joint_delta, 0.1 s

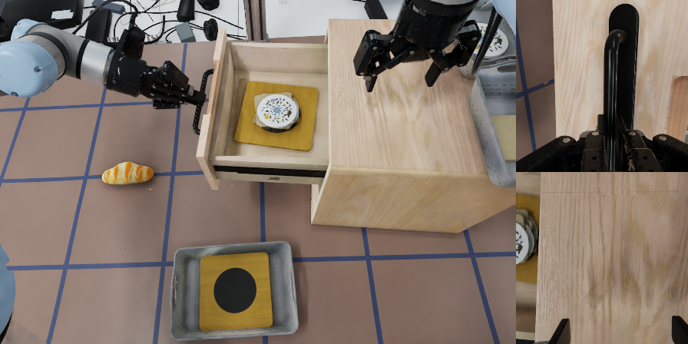R joints 93 -87 80 -84 -92 2, 509 -229 387, 1 -2 -100, 3 -100 2, 89. L joints -79 -114 -88 -100 31 33, 605 118 253, -10 -88 -45, -1 -46 89, 12. Camera 175 -26 807, 42 4 -91, -2 -100 -5

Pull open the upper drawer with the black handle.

L503500503495502504488
